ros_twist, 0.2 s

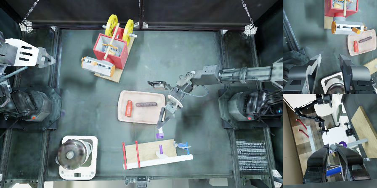R -90 -59 183, -76 62 -20, 5 -25 -97, 13. L 100 301 336, 12 -29 -95, -27 -93 25, 33. Camera -122 33 850, 22 -4 -97, -1 -100 4

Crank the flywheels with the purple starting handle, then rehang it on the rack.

right_twist: {linear: {x: -0.019, y: -0.003, z: 0.000}, angular: {x: -0.01, y: 0.01, z: 0.01}}
right_gripper: {position: 0.000}
left_twist: {linear: {x: 0.000, y: 0.000, z: 0.000}, angular: {x: 0.00, y: 0.00, z: 0.00}}
left_gripper: {position: 0.034}
